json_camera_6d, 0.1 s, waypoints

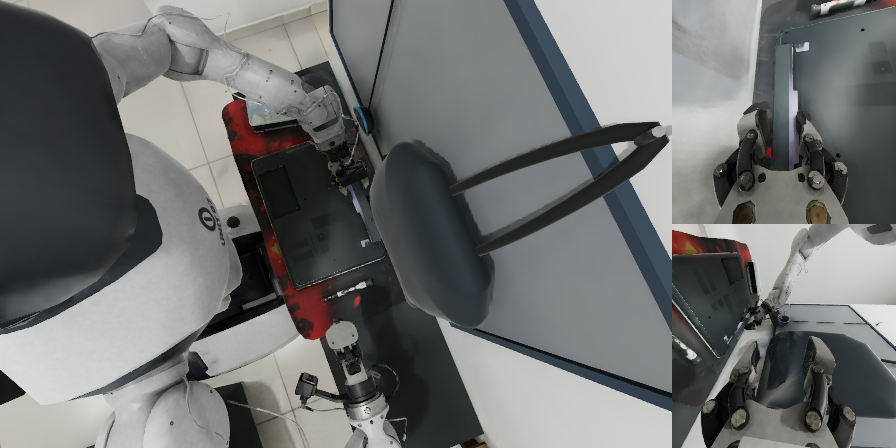R 4 200 718, -35 -93 15, 0 -16 -99, 61. L 59 -79 951, 43 81 41, -90 40 15, 35. Camera 967, 0 -16 -99
{"right": {"position": [0.004, 0.200, 0.718], "rotation": [-0.938, 0.343, -0.053, -0.004, -0.163, -0.987], "gripper": 0.061}, "left": {"position": [0.059, -0.079, 0.951], "rotation": [0.042, 0.433, -0.901, -0.903, 0.402, 0.152], "gripper": 0.035}}

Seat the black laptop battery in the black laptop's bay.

{"right": {"position": [0.005, 0.200, 0.719], "rotation": [-0.938, 0.342, -0.053, -0.005, -0.169, -0.986], "gripper": 0.061}, "left": {"position": [0.058, -0.079, 0.952], "rotation": [0.048, 0.434, -0.900, -0.903, 0.403, 0.146], "gripper": 0.032}}
